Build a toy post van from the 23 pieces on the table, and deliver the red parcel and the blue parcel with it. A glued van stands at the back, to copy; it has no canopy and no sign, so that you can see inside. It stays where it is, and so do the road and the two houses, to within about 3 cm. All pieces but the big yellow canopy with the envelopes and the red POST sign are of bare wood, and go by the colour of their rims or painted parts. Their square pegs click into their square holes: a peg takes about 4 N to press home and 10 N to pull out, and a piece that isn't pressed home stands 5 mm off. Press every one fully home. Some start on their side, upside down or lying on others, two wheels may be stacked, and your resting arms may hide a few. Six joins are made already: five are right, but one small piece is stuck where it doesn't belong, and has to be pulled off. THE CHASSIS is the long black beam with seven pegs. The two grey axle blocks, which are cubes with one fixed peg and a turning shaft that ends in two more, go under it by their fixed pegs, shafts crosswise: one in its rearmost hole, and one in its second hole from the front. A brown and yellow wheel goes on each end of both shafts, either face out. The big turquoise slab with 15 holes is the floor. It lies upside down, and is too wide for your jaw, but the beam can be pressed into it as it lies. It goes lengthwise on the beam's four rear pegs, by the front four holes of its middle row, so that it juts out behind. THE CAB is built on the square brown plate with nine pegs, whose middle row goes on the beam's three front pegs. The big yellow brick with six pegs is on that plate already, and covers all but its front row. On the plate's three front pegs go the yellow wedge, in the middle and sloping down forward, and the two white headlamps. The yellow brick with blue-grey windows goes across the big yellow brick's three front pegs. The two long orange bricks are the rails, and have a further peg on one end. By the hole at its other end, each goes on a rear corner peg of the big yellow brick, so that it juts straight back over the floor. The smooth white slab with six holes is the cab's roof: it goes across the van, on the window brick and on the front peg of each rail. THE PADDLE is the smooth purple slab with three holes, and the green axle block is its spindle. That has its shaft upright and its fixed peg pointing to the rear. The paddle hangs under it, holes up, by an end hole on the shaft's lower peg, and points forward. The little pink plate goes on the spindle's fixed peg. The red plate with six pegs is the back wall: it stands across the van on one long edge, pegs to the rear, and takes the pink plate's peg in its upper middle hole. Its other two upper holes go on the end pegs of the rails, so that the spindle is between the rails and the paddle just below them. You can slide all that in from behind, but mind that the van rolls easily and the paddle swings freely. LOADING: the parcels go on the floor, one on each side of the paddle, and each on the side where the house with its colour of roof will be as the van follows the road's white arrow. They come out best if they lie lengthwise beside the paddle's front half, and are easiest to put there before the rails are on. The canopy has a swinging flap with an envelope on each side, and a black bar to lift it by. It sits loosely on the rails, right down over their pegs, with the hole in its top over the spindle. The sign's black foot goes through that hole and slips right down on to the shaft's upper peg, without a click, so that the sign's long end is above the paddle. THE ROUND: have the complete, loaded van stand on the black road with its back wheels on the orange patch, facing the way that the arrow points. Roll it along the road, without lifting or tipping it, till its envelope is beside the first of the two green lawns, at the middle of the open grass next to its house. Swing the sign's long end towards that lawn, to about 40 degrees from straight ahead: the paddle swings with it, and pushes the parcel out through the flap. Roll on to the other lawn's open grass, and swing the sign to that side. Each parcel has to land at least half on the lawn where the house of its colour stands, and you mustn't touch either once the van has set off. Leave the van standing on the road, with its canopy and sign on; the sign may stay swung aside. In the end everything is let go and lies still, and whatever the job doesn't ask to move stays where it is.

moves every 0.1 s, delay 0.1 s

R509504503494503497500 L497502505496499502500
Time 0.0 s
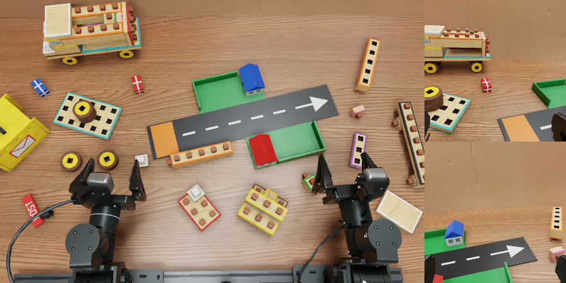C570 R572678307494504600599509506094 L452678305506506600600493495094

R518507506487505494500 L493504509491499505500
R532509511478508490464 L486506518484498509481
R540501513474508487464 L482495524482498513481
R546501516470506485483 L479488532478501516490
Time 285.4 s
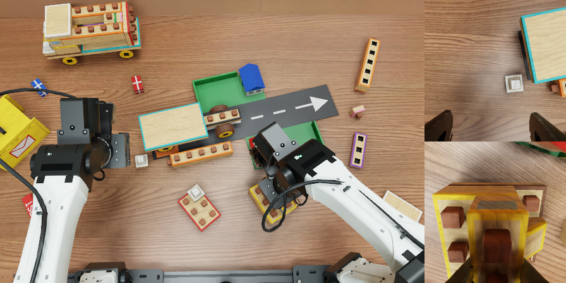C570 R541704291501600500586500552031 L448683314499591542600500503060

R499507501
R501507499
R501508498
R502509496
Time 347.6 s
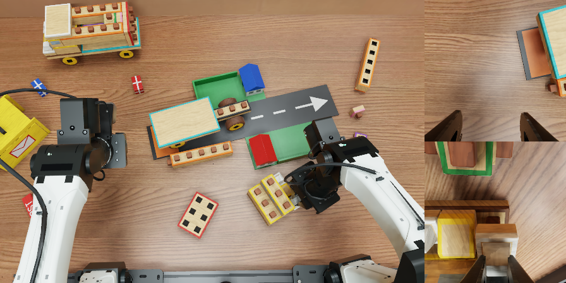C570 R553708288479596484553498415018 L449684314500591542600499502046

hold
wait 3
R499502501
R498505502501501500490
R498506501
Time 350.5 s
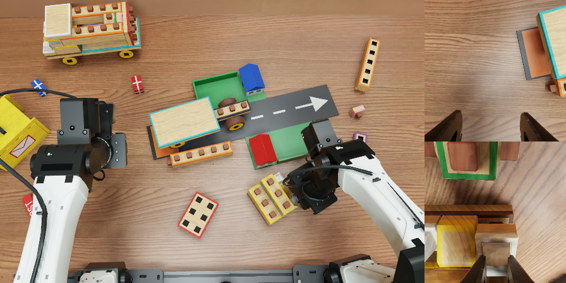C570 R552710288479597486552499415018 L449684314500591542600499502046

R500503498499499499490
R501504498
R502503499
R502502499
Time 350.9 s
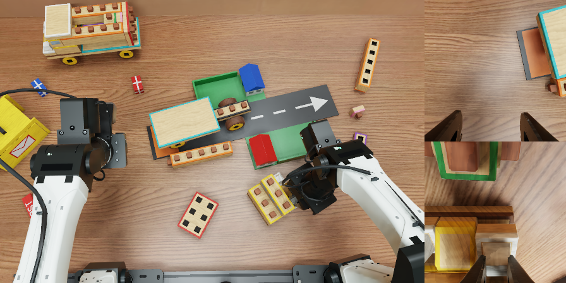C570 R552711288479597485552498415018 L449684314500591542600499502046

R502501499
R502501499
R502501499
R502501499
R502501499
R501501499
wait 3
R501501500500501500490
R500502501
R500504500
R500506499
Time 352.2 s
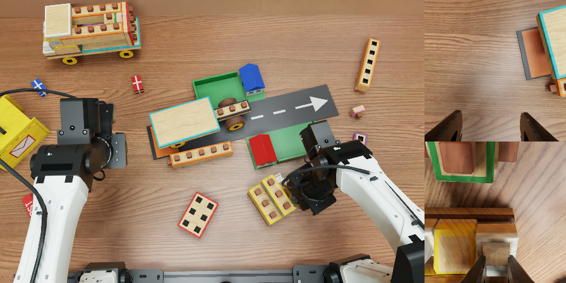C570 R552712288479597485552498415018 L449684314500591542600499502046

R501507499
R501507498499501499490
R502508496
R502507496
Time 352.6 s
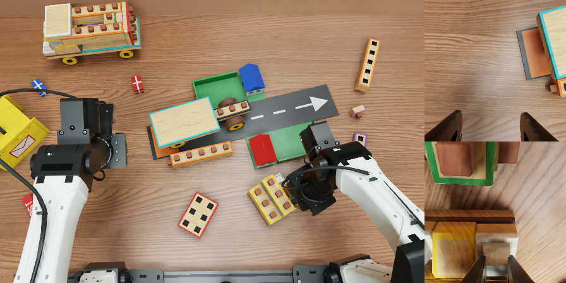C570 R552713288479597486552499415018 L449684314500591542600499502046

R502505497
R502505497
R502505497
R502505496
R502505496
R502505496
R502505496
R502505496
R502505496
R502505497
R502505497
R502505496
R501503498
R500500500500500500490
R500500501500500500514
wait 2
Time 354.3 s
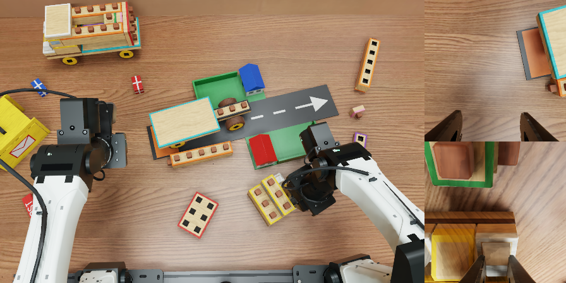C570 R553713288480597485552498415030 L449684314500591542600499502046

R499499501501500501491
R499499502501500501491
R499499501501500501495
hold
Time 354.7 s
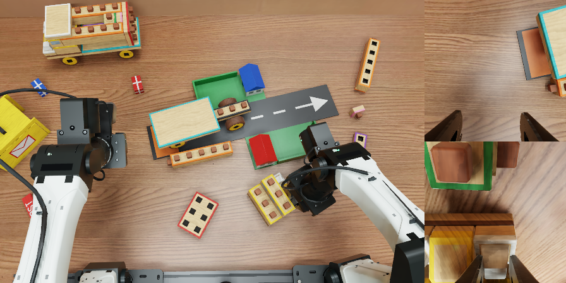C570 R553713288480597485552498415022 L449684314500591542600499502046

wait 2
R501491501
R502483502
R504474505
R504467511503501501500
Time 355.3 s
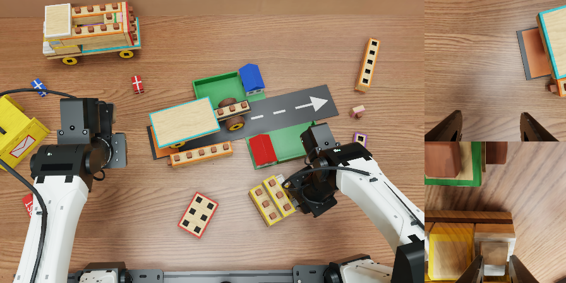C570 R554711286480596482552495415022 L449684314500591542600499502046

R502468515505499502500
R501472515506497502500
R495473520508482505500
R489472526511469509500
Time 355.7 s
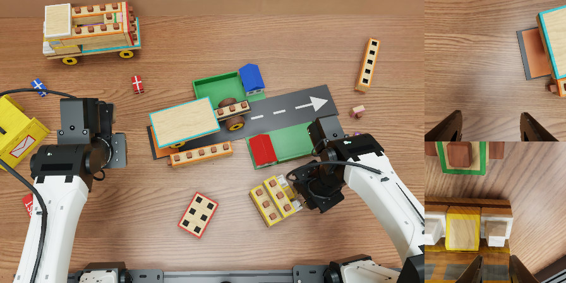C570 R554703288480597483556497417022 L449684314500591542600499502046

R481475534516451513500
R475480535518439515500
R471484535520431516534
R468486535522427517534
